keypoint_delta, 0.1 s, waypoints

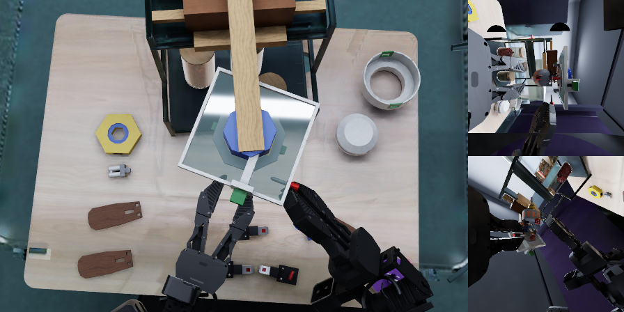R 87 869 117, -69 -35 63, -27 -69 -67, 11. L 0 951 142, 36 0 93, 93 0 -36, 34. Camera 1206, 0 98 20, 100 0 0

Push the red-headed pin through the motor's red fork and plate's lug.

R487491510498490492504506507 L500500500495499501504500498
